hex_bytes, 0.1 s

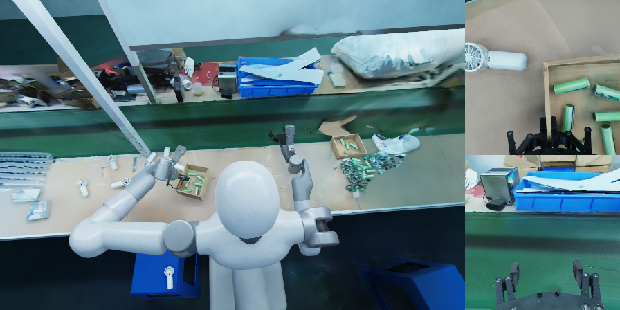R 232 1053 696, -19 26 95, 98 2 19, 70. L -297 1108 442, 7 96 25, 97 -1 -25, 5. Camera 1897, -2 89 46, 100 2 0

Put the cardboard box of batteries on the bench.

80080080080080080000086D9028307CE8058CFFFF
